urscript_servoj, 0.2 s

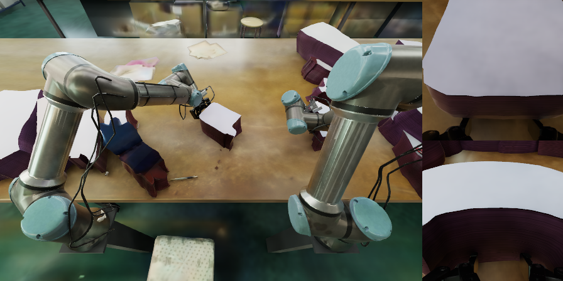R joints 84 -61 123 -161 -132 -103, 513 -571 21, 4 -68 -73, -100 -6 0, 57. L joints 54 -42 76 -123 -125 -87, 583 18 17, -35 -45 -82, -79 62 0, 75. Camera -112 -2 762, 58 0 -81, 0 -100 0
servoj([1.4722, -1.0622, 2.1424, -2.8037, -2.3102, -1.7920]) # right
rq_move(88) # right
servoj([0.9411, -0.7264, 1.3266, -2.1468, -2.1802, -1.5258]) # left
rq_move(37) # left

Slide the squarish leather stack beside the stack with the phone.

servoj([1.4264, -1.0497, 2.1377, -2.8440, -2.3035, -1.8358]) # right
servoj([0.9081, -0.7107, 1.2910, -2.1122, -2.1795, -1.5001]) # left
rq_move(38) # left
